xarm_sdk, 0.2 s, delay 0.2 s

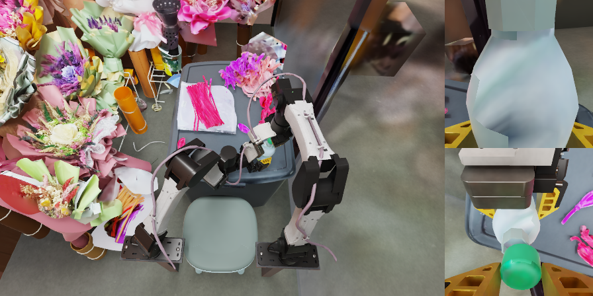R 358 -171 192, 16 6 -99, 87 46 17, 29. L 368 -162 78, 45 -89 -4, -88 -44 -15, 57. Camera -156 -10 916, 54 2 -84, 4 -100 1
right.set_servo_cartesian([358.0, -171.1, 192.5, 170.4, 1.4, 117.4])
right.set_gripper_position(261)
left.set_servo_cartesian([368.3, -162.1, 78.0, -106.2, -80.8, -137.1])
left.set_gripper_position(519)

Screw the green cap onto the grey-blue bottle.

right.set_servo_cartesian([354.1, -168.2, 166.4, 172.0, 1.0, 118.6])
right.set_gripper_position(167)
left.set_servo_cartesian([369.3, -161.0, 76.9, -106.3, -81.2, -136.6])
left.set_gripper_position(149)
